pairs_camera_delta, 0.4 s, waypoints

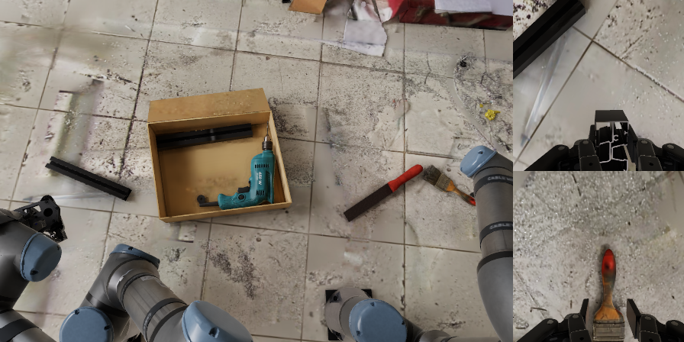R 665 54 1048, -6 25 97, -57 78 -24, 46. L -524 165 897, -6 25 97, 47 86 -20, 35. Camera 1069, 6 -25 -97

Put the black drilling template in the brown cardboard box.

R: position x=+0 y=+0 z=+0 grip=-1 | L: position x=+16 y=-9 z=-17 rotation rx=+0.0 ry=+0.4 rz=+3.3 grip=-35
